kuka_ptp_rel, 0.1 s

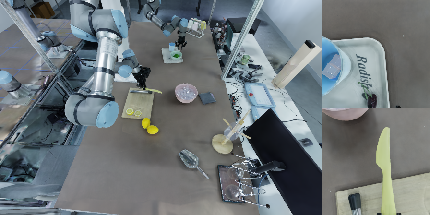R joints 7 -106 142 -83 78 96, 233 -352 168, 27 -4 -96, -18 -98 -1, 21. L joints -50 -114 -90 -94 -119 -143, 544 395 71, -3 11 -99, 100 10 -1, 34. Camera 418 -1145 1008, -3 58 -81, 100 7 1

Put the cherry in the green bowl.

R: GRIP(0.0)
L: PTP_REL {A1 -0.13, A2 0.21, A3 0.04, A4 -0.89, A5 -0.34, A6 0.49}
L: GRIP(34.0)
